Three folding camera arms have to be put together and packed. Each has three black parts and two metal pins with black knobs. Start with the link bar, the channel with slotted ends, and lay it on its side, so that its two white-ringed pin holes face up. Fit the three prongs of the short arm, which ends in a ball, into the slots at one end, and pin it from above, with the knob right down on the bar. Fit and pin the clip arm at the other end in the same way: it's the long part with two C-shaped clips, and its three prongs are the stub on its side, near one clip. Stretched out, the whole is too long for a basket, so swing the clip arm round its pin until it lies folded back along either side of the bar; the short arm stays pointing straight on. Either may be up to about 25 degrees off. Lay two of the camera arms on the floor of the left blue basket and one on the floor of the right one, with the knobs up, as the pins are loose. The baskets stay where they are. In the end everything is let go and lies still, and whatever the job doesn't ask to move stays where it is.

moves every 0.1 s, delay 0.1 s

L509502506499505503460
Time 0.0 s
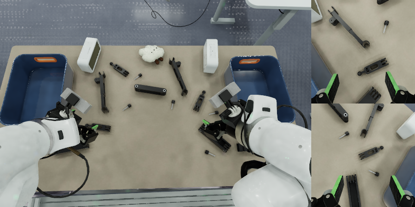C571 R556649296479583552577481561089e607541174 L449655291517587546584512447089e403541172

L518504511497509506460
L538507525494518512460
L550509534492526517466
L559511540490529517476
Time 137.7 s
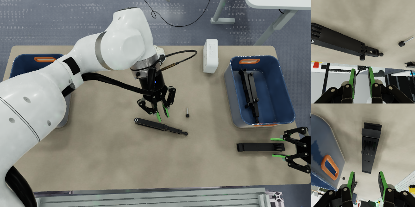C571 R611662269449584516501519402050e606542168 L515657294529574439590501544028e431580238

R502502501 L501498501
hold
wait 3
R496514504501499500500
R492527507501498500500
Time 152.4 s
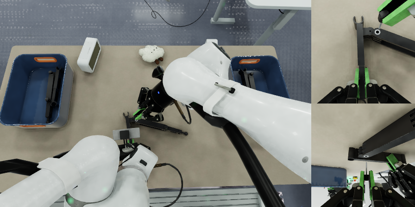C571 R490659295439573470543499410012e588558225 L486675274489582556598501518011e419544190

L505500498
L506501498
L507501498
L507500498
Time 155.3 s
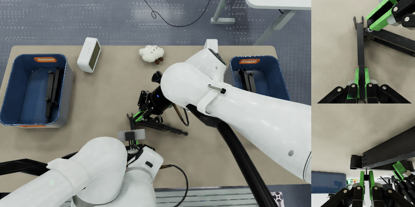C571 R490666295439573470543499410012e587560227 L489675273489582555598501518011e420545191

R500506501
R499503501
R500501501500500500516
R501500501500500500516
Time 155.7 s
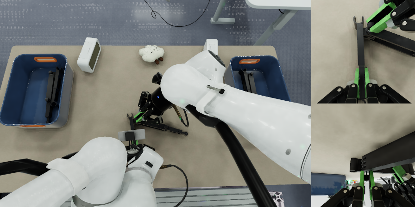C571 R490668295439573470543499410012e587560228 L489675273489582555598501518011e420545191

R502498502500500500516
R502496502500500500508
R508484504
R514473505
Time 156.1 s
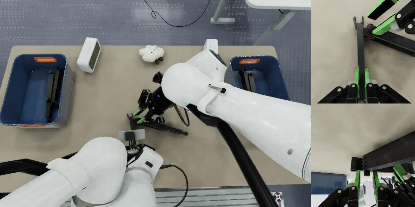C571 R491666295438573471543500410028e588559227 L489675273489582555598501518011e420545191

R535464503501498497500 L505500500500494500490
R550463498503497495500 L510500500500487500490
R561468491505496494500 L517500501500482501490
R562473487506495494500 L519501502500480501490
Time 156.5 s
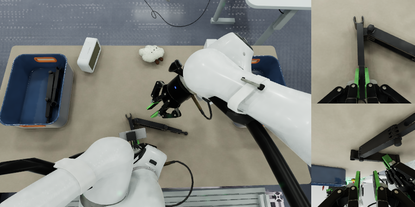C571 R506652297442576472545501411028e593553218 L491674273483582554595500530011e422546194

R563478487506495493500 L518501505500478501490
R563478488506495493500 L519501505500477501490
R561477488505495493500 L519501507500476500490
R558478488505496493500 L519500508500476500490
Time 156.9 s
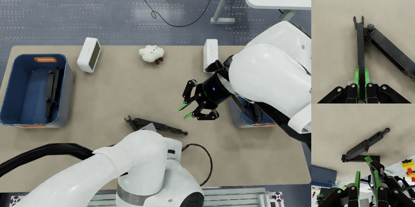C571 R532642293451584476552506415028e600545203 L498675275466582546580500560011e429552204

R540485492504497495500 L516500510499478500490
R525492494502498497500 L515500510499479501490
R509500498 L512500509500481501490
R504501500 L511500509500484501490
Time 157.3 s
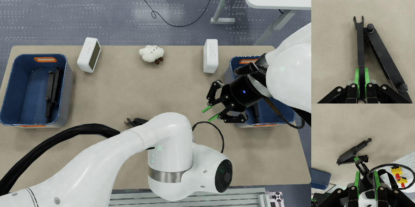C571 R547636290456587479555507417028e603542194 L504675279453582532557500582011e437560214

L507501504500491500514
L502501502500497500512
L499499499500500500512
L500497500
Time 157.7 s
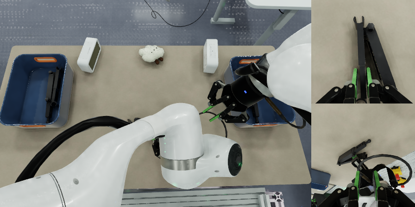C571 R547636290457588479555507417028e603542194 L506675280450582527548500588021e441565217

L500483501
L499471501
L497464506495495487540
L496469511490490474540
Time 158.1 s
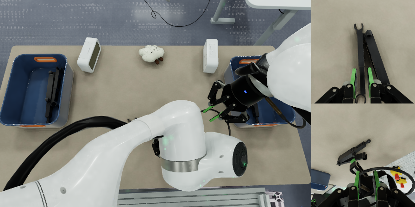C571 R547636290457588478555507417028e603542194 L507666281452584526547499588024e438561214

L490492519487488469540
L490512515487488471538
L501525505488491477529
L499519506491493482519
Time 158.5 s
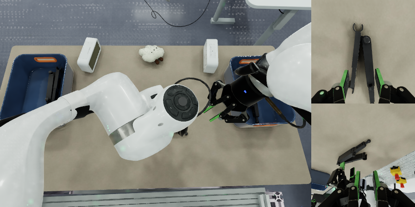C571 R547636290457588478555507417028e603542194 L504664287488599506530498595058e425554211

L500507503495497492510
L501502499
L503499498
hold
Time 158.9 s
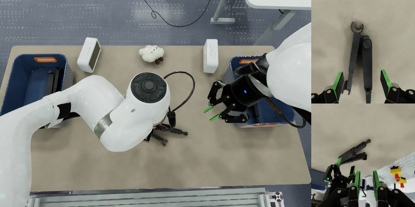C571 R547636290457588478555507417028e603542194 L504667288499600500526500597073e422553213

L499501501
hold
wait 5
L500510500
L500519501
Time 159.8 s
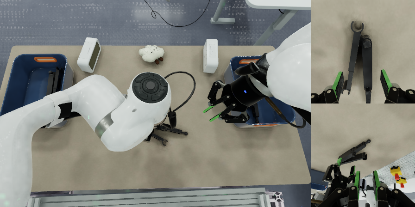C571 R547636290457588478555507417028e603542194 L504668288499600500526501597073e422554213

L501521501
L501515501
L500505500501500500460
L500502500501500500460
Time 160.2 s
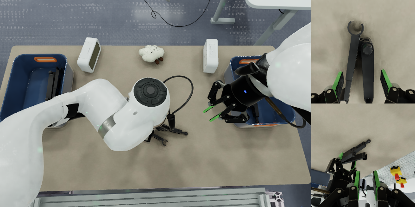C571 R547636290457588478555507417028e603542194 L504674288499600499526501597072e423556216

L500501501501500500460
L500501501501500500460
L500501500500500500460
L500501500500500500460
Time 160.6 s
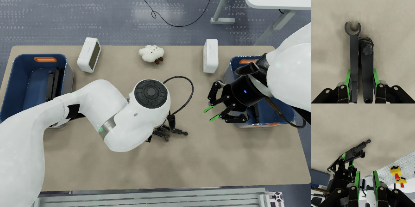C571 R547636290457588478555507417028e603542194 L504675288499600500526500597037e423556216

L497487501500501500467
L493474502500502500467
L471463497500502500467
L451464490501502500490
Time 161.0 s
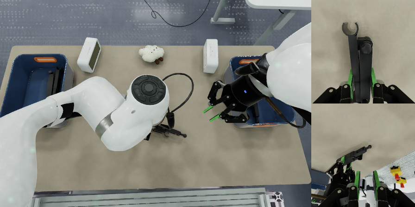C571 R547636290457588478555507417028e603542194 L502668289499600500527500596032e422553211

L438471481
L441474477502500498490
L443476478502503499490
L440477484502507499490
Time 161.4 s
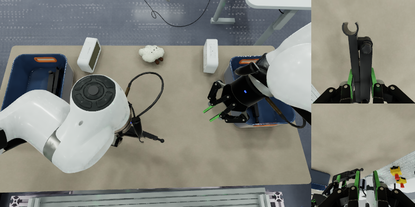C571 R547636290457588478555507417028e603542194 L478656282499600503529498596032e415544189

L438477492501513500490
L438477497501518500490
L438481506501522500490
L439484512500526500490
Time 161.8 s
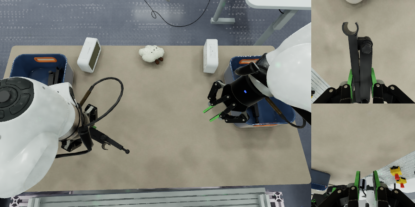C571 R547636290457588478555507417028e603542194 L452647279499600505549496587032e411541170

L440491522499529501490
L441493529499530502490
L446499537499530502490
L450502542499529502490
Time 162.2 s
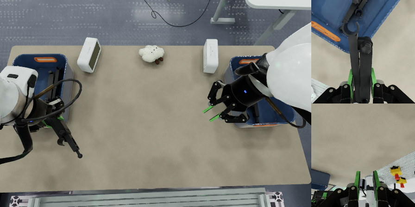C571 R547636290457588478555507417028e603542194 L426643288500600505581497559032e407541172

L456504548498526501490
L459503552498524501490
L462503555497521501490
L465502556497518501490
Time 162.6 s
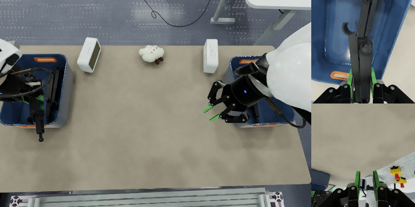C571 R547636290457588478555507417028e603542194 L407645307499600503597500524032e404543190

L472501546497513501490
L476501536497510501490
L484500519498507500490
L488499512499505500490
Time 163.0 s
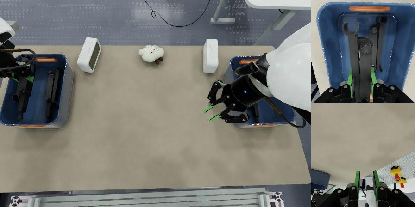C571 R547636290457588478555507417028e603542194 L395647325499600500600501506032e401549209

L495499504
L500498501
hold
hold
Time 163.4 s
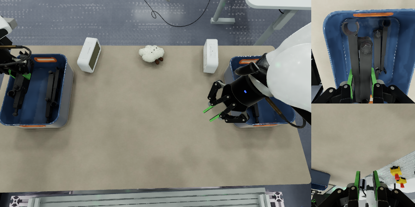C571 R547636290457588478555507417028e603542194 L393647327499600499600501503032e401550212

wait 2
L500521500
L500543499500502500490
L500559501
L500554502
L500535501
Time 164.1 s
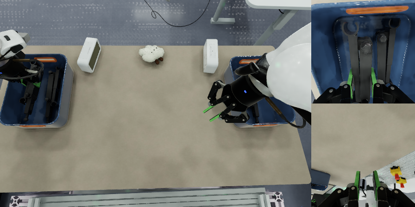C571 R547636290457588478555507417028e603542194 L393664326499600499600501501032e400553216

L500524501
L500511501501500500514
L500504501501500500512
L500498500500500500512
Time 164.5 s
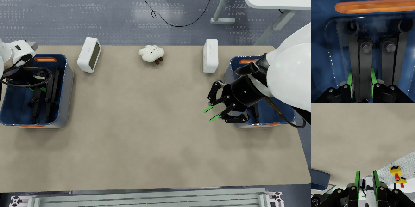C571 R547636290457588478555507417028e603542194 L393673326499600499600501501035e400555220

L500496500500500500506
L500489500
L500482500
L500464499
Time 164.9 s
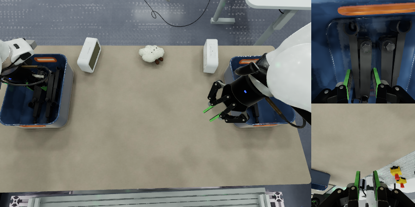C571 R547636290457588478555507417028e603542194 L393670327499600500600501501044e400554218

L499451499
L500445498
L500447498
L501453500500500500540
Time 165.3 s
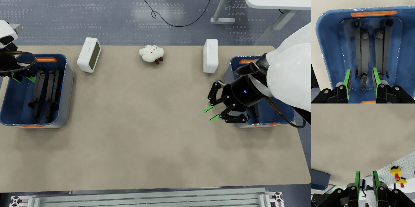C571 R547636290457588478555507417028e603542194 L393650326499600500600501501044e401550212

L500453500500500500540
L500474499499500500540
L500493499499500500533
L500507501500500500524
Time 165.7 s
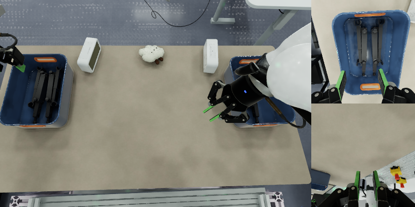C571 R547636290457588478555507417028e603542194 L393634326498600500600502501069e401548208

L500503502500500500515
L500499500500500500505
hold
hold
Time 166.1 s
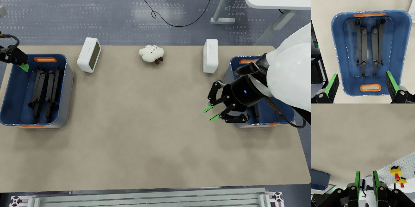C571 R547636290457588478555507417028e603542194 L393635326498600499600502501089e401549209

hold
hold
hold
hold
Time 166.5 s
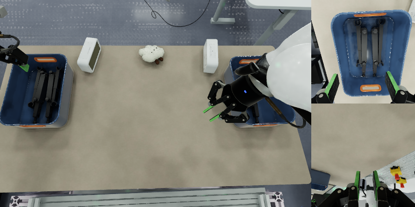C571 R547636290457588478555507417028e603542194 L393635326498600500600502501089e401549209

hold
hold
hold
hold
